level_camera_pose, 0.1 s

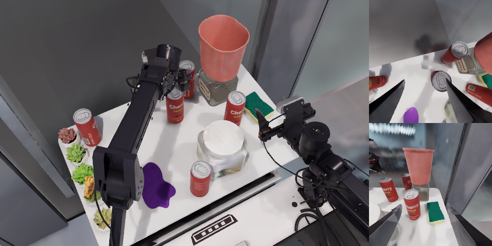R 250 849 583, -41 14 90, 91 -6 42, 87. L -75 846 654, -14 82 55, 97 -1 25, 86. Camera 1035, 0 85 53, 100 0 0
R563712396459514590591494542087 L481711414486582555597499525086

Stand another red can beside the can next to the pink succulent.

L486714414485583553597502526087
